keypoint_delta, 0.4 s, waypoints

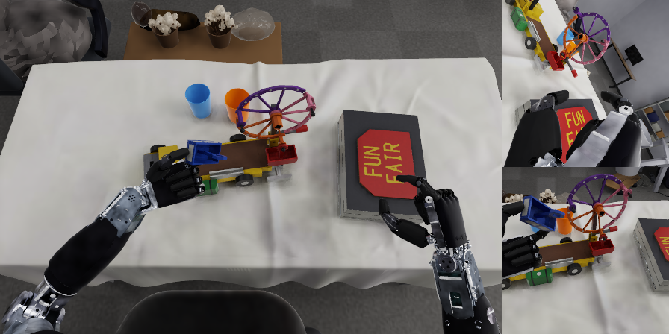R 257 571 214, -60 22 77, 37 -77 52, 45, tips 28 7 146, 17 74 142, 2 26 75, -14 30 76, -32 34 79. L -88 528 269, 70 -67 26, 56 73 39, 69, tips -16 3 143, -7 93 137, 6 33 70, 22 35 69, 39 39 69. Camera 772, 0 91 42, 100 0 0

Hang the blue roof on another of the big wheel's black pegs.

R500500500498504497502496503t500501500i500500500m500500500 L573539476412432532441515583t500500500i500500500
